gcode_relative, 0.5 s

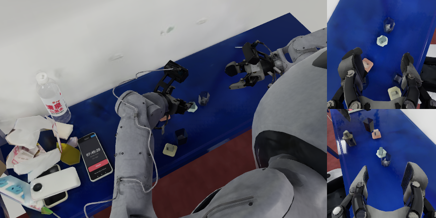R 339 -213 131, 57 71 -42, 78 -63 -2, 67. L 391 -25 134, 11 -77 -62, -99 -16 2, 67. Camera 39 379 868, 41 -38 -83, -68 -73 0

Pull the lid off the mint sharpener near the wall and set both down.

M2
